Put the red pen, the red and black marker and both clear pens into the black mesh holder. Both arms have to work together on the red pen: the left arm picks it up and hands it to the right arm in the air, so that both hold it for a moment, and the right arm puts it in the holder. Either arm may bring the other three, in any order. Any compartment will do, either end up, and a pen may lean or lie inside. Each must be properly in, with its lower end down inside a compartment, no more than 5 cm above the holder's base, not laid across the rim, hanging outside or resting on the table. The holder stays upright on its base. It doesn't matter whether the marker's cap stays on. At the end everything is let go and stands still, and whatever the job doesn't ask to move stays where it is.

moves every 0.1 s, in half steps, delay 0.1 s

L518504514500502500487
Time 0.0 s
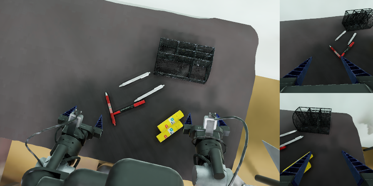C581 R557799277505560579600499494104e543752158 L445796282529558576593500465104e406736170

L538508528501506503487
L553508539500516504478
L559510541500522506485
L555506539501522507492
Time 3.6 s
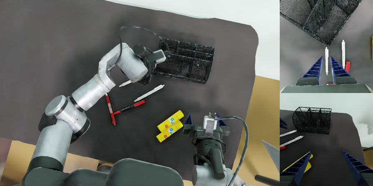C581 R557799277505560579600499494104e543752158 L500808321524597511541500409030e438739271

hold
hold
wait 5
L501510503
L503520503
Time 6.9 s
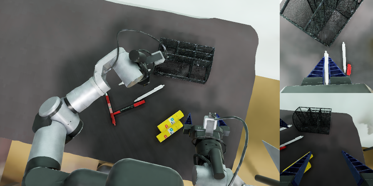C581 R557799277505560579600499494104e543752158 L502807321531594516542502409013e431740270

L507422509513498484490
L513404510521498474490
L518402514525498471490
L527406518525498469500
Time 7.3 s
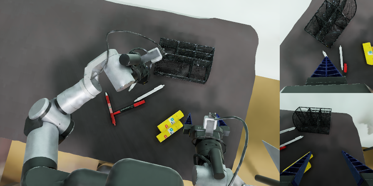C581 R557799277505560579600499494104e543752158 L504789323544585528544507410000e424741269

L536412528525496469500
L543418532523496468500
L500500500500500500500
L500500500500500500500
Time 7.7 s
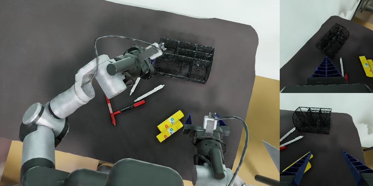C581 R557799277505560579600499494104e543752158 L509776327556573539547510412000e420743267

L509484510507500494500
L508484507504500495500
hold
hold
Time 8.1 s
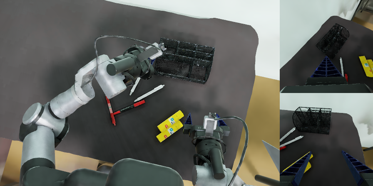C581 R557799277505560579600499494104e543752158 L510775328557572540547511413000e420743266

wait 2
L496516500499494497514
L490534498498490495508
L481556493494478493510
L480564492490468492505
L482564486486468498511
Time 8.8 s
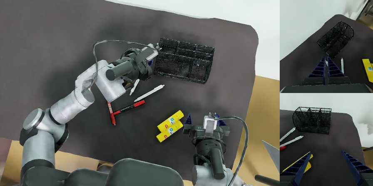C581 R557799277505560579600499494104e543752158 L507783328554571545559507419012e420747262

L482558491483470506508
L486552492480472513511
L485548494476476516508
L490536498476480516506
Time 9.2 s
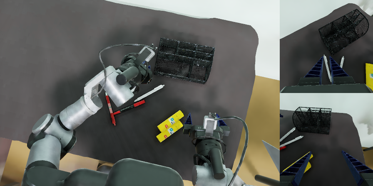C581 R557799277505560579600499494104e543752158 L503796326538581544576500435027e427750259

L486536498475478518500
L487530499475480518500
L490528498476484516500e536464540
L493518501485490511500e519468533
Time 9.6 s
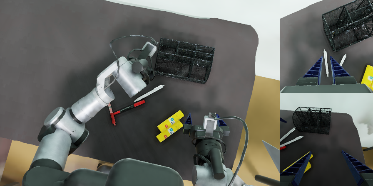C581 R557799277505560579600499494104e543752158 L501802325523591534584499445029e436747263

L490514504492494510500
L491516501491494505500
L496514499492494503500
L496512500494496504500
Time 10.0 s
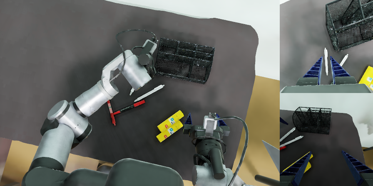C581 R557799277505560579600499494104e543752158 L499806325516595527587500450029e439742268

L496510499494496504500e501482518
L494510498494496504500e501480520
L491510505496498505500
L495508502
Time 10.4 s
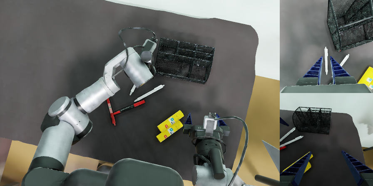C581 R557799277505560579600499494104e543752158 L498808325513596523588500453029e440739270

hold
hold
hold
L503508503
L504518506
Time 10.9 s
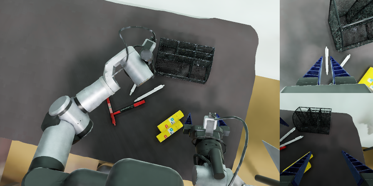C581 R557799277505560579600499494104e543752158 L498809325513597523588500453029e441739270

L504534506
L504544506
L499540502
L497532501e504492506
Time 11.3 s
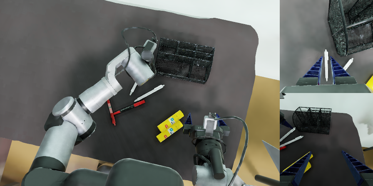C581 R557799277505560579600499494104e543752158 L499816326513597523588499453029e444739270

L497522501e501490509
L493514506
L497506503501498503471
L500502500499500502471
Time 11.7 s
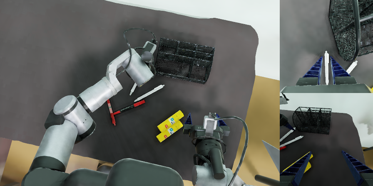C581 R557799277505560579600499494104e543752158 L499820327512597523588500453016e444738271

L501500498500500500485
L498500499500500500488
L497500501500500500488
L496502500500500500488
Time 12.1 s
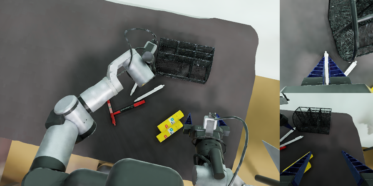C581 R557799277505560579600499494104e543752158 L500820326513597523588500453013e444738271

L501480503503498499490
L507460505
L514450508506500496490
L516450509509498495490
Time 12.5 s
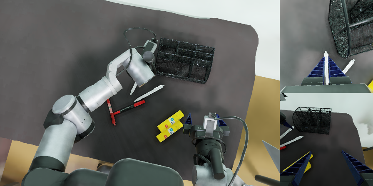C581 R557799277505560579600499494104e543752158 L500813327513596525589500453013e443738271

L511470504
L504492501e494490509
Le497490507
L500498504
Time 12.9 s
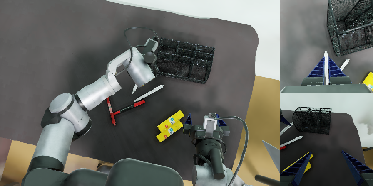C581 R557799277505560579600499494104e543752158 L501810327514595526589499454013e441737272

hold
hold
hold
hold
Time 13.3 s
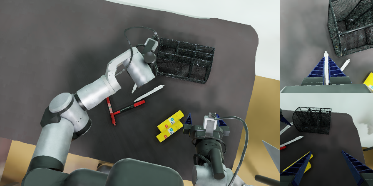C581 R557799277505560579600499494104e543752158 L502810328514595527589500454013e440737273

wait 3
L504480501503498497490
L509460504509498495490
L511448509519494490490
L511446509528492485490
L513448505530492484490
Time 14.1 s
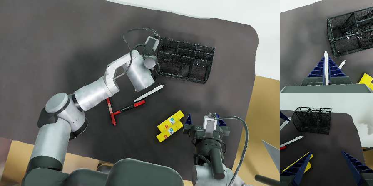C581 R557799277505560579600499494104e543752158 L504800330519590540591499458013e436738272

L515448506530492484490
L516448509531492482490
L513450510531492482490
L515452510530492484490
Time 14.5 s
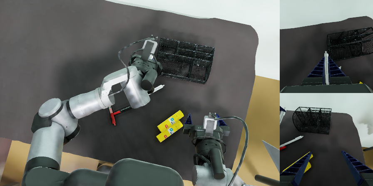C581 R557799277505560579600499494104e543752158 L507790332525577559593497464013e431742269

L517452511530492484490
L520454515530492484490
L521458517528492483490
L523462522528492483490
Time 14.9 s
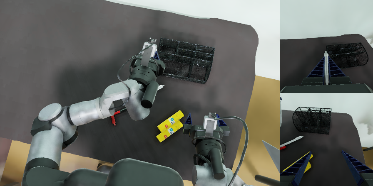C581 R557799277505560579600499494104e543752158 L511778337529555578595493470013e430746264

L524466527530490484490
L520502519529490486490
L518534509528492485490
L507560494522492487490
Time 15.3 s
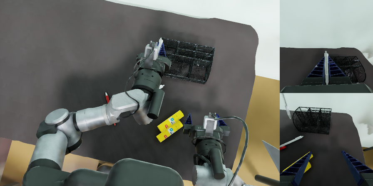C581 R557799277505560579600499494104e543752158 L516774342529534589596488474013e433749260

L498560488519492490490
L496554488515494495490e514510482
L497534492507498499490e506498500
L498522495
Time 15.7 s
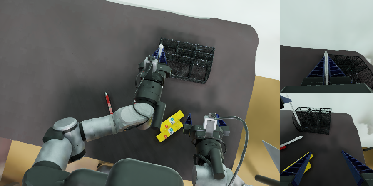C581 R557799277505560579600499494104e543752158 L517784340527520594596484476013e437754254

L496518499
L497522497
L500520494
L498518495e504494510
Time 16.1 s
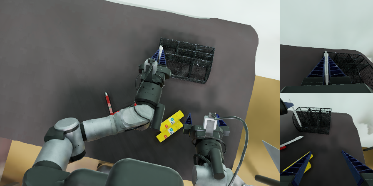C581 R557799277505560579600499494104e543752158 L517787339527519594596484476013e437753254

L497516497e503492514
L497510501
L496512499502498501490
L499510497
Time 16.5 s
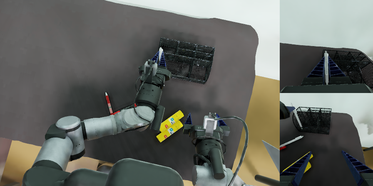C581 R557799277505560579600499494104e543752158 L517790339527519594596484476013e438753255

L499506497
L496502500e499496508
Le499496508
L497498503
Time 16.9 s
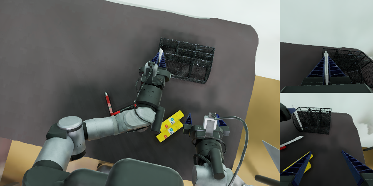C581 R557799277505560579600499494104e543752158 L517791338526519595596484476013e439753255

hold
hold
hold
L500500500500500500516
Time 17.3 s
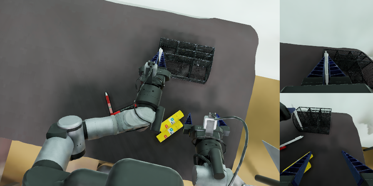C581 R557799277505560579600499494104e543752158 L517791338526519595596484476013e439752255

L500500500500500500516
L500500500500500500512
hold
hold
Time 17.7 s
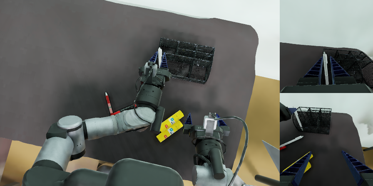C581 R557799277505560579600499494104e543752158 L517791338526519595596484476027e438753255

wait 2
L495496481499502502500
L490494461499504504500
L493502452493516512500
L496506455489524522500
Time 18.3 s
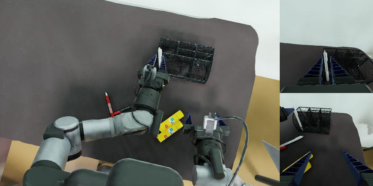C581 R557799277505560579600499494104e543752158 L515791334529521593596487474027e434753255

L498504462489526522500
L505506461485528520500
L503508467484526519500
L506504470484526519500
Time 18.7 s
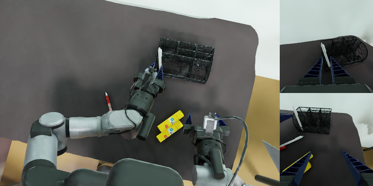C581 R557799277505560579600499494104e543752158 L514794325541538583589500455027e423749260

L507508473484526519500
L506506474484524519500
L505508476481522520500
L506508479479520520500
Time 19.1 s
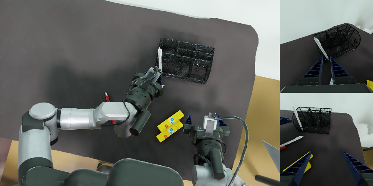C581 R557799277505560579600499494104e543752158 L514797319547557567580505440027e419741267

L505508483479520520500
L504510484480520522500
L503508488480518522500
L502510490480516524500
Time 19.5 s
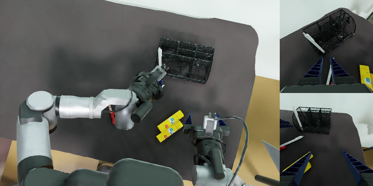C581 R557799277505560579600499494104e543752158 L515800314545575549569505428027e422733275

L501510492480516524500
L504512489480516522500e540476518
L503512493480514524500e547482512
L504512491478514523500
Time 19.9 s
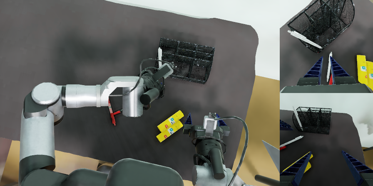C581 R557799277505560579600499494104e543752158 L515803311536587533560505420027e428726280

L504508495480514524500
L500512494480512524500
L503506499490506513500
L502506501495502507500
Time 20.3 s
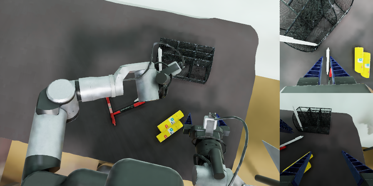C581 R557799277505560579600499494104e543752158 L515805308524596516551502414027e440723281

L503510493494504509500
L504510491494506509500
L503510493493506508500
L500510494493504508500
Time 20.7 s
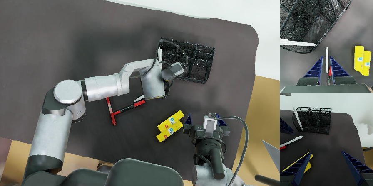C581 R557799277505560579600499494104e543752158 L515807307519598511548501412027e445722281

L502508494495502507500
L503504497
hold
hold
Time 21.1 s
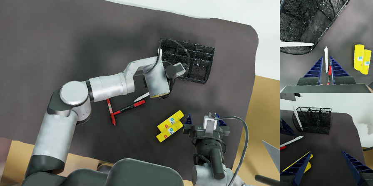C581 R557799277505560579600499494104e543752158 L515808306515599508547500412027e449722280

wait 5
L502510501
L502520501
L501534503
L501546503
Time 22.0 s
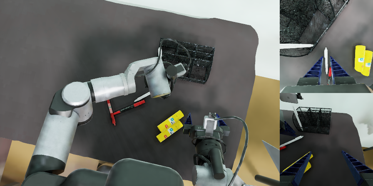C581 R557799277505560579600499494104e543752158 L516812307515599508546500411027e451723279

L500544500
L498536499
L497524501
L498516499
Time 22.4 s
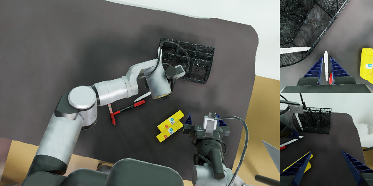C581 R557799277505560579600499494104e543752158 L517819307515599508547500412027e453726276

L498508499500500500473
L498504499500500500473
L498504499500500500487
L498504499500500500489
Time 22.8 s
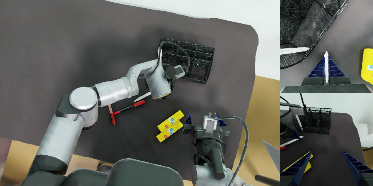C581 R557799277505560579600499494104e543752158 L517819307515599508547500412012e453726276

L498502499500500500489
L498502499500500500489
L500480506501500498490
L503458514501500496490
L508444523504500495490
L512442524504500495490
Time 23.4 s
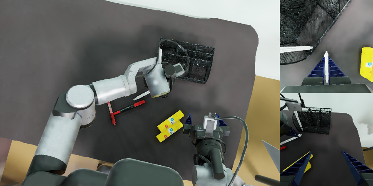C581 R557799277505560579600499494104e543752158 L517813309516598509547500412012e451724278

L507464514
L504484506
L503496499
hold
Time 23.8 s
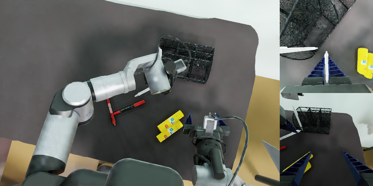C581 R557799277505560579600499494104e543752158 L517809311518598510546501411012e450722280

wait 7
L506480513501500496490
L510460523504500495490
L518436542514498486490
L524424546520498476490
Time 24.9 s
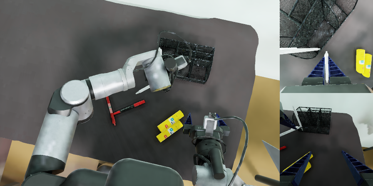C581 R557799277505560579600499494104e543752158 L519803314521597513548502412012e448720281

L526422549523500470490
L528426544523502470490
L528432544524500473490
L529432546524500473490
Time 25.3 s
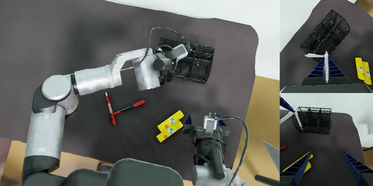C581 R557799277505560579600499494104e543752158 L525785326541585531550508414012e437716284

L530434549522500472490
L530436553522498472490
L534442555522498472490e486522492
L536446555522498472490e496528490
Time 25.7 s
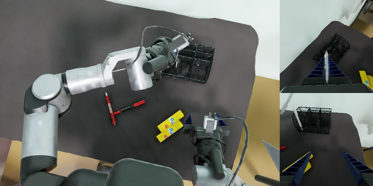C581 R557799277505560579600499494104e543752158 L533770338557568545552512416012e433717284

L536462555519498473490
L533474558519498475490
L521488545513498484490
L503530525513498484490
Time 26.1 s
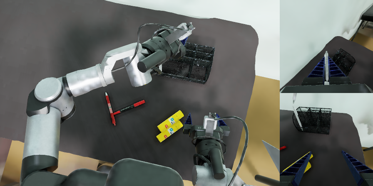C581 R557799277505560579600499494104e543752158 L540763349567551554555514418012e433724281

L492560514517498479490
L484574502510498485490
L484564498507498488490
L486558497506498490490
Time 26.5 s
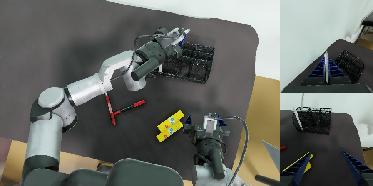C581 R557799277505560579600499494104e543752158 L539772351572537559557516420012e433733276

L481566494503498493490
L486550497503498493490
L490532498
L491526496
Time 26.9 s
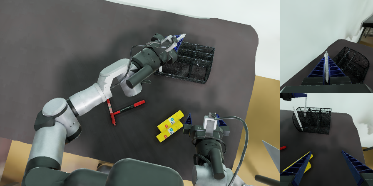C581 R557799277505560579600499494104e543752158 L536782350574530561559516421012e434742269

L492522499
L493528497
L494524498
L494520498
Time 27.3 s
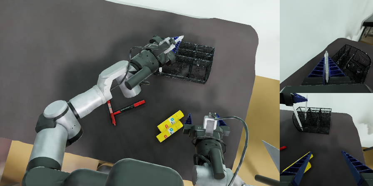C581 R557799277505560579600499494104e543752158 L535785350574530561559515421012e434743267

L494518498
L494516498
L497516497
L496516499
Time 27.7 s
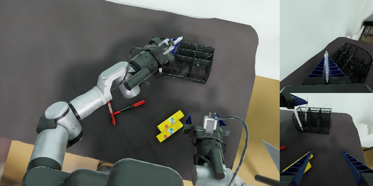C581 R557799277505560579600499494104e543752158 L535788349574530561559515421012e435744266

L496512499
L496508499
L499506497
L499506497
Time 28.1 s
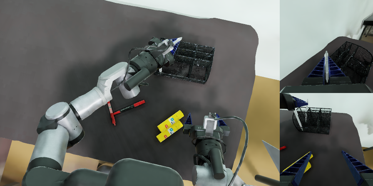C581 R557799277505560579600499494104e543752158 L534789349573530561559515421012e435745266

L499504497
L498504499
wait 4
L500502500500502500517
L500502500500502500517
L497498503502500501513
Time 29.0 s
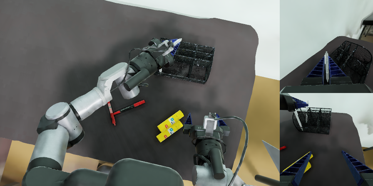C581 R557799277505560579600499494104e543752158 L534790349574530560558516420026e435745266

hold
hold
hold
hold
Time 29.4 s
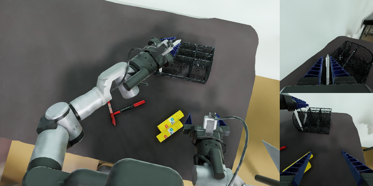C581 R557799277505560579600499494104e543752158 L534790349574530560559516421028e433745266

L485492483499500502500
L468484466
L459488451491502511500
L458492444484504519500
